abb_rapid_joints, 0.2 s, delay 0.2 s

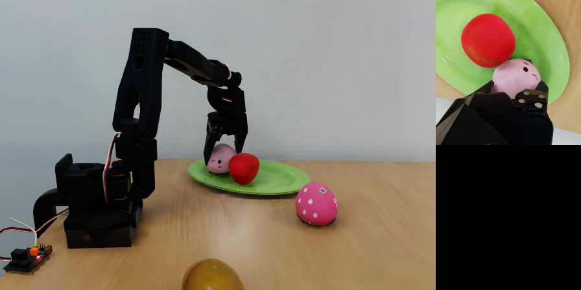R joints -48 16 7 53 141, 160 186 36, 14 18 -97, -98 -10 -16, 47. Camera 109 -448 257, 5 95 -30, 100 -5 0
MoveAbsJ [-48.3,15.9,7.4,53.3,141.2], vmax, fine, tool0;
g_MoveTo 46.8;

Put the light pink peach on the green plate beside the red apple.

MoveAbsJ [-47.9,17.5,6.1,53.6,141.1], vmax, fine, tool0;
g_MoveTo 74.2;
